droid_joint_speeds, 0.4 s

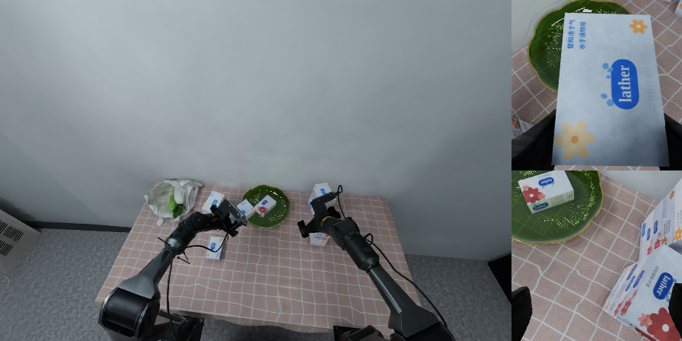R joints 22 79 -65 -7 44 -2, 349 -163 234, 55 16 -82, 43 -89 12, 99. L joints -11 84 -55 -48 33 68, 352 133 202, 52 -48 -71, -71 -70 -5, 60. Camera -43 29 962, 65 4 -76, 7 -100 1

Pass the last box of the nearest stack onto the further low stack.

[-0.01, -0.08, 0.02, -0.32, 0.15, 0.84, 0.00, 0.07, -0.19, 0.07, 0.53, -0.09, -0.89, 0.81]
